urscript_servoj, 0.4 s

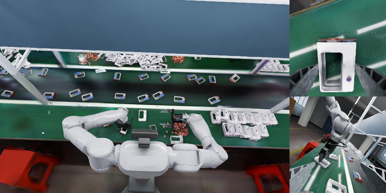R joints -79 -37 57 -81 46 -50 73, 328 -125 190, 0 100 0, 87 0 50, 82. L joints 30 -37 4 -110 47 -43 -63, 308 163 26, 0 0 -100, 32 95 0, 63. Camera -147 10 1258, 52 -1 -85, 3 -100 3
servoj([-1.3812, -0.6451, 1.0015, -1.4114, 0.8024, -0.8696, 1.2730]) # right
rq_move(1) # right
servoj([0.5270, -0.6537, 0.0780, -1.9192, 0.8248, -0.7483, -1.0990]) # left
rq_move(60) # left

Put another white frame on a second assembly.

rq_move(0) # right
servoj([0.5286, -0.6519, 0.0771, -1.9213, 0.8251, -0.7479, -1.0995]) # left
rq_move(0) # left
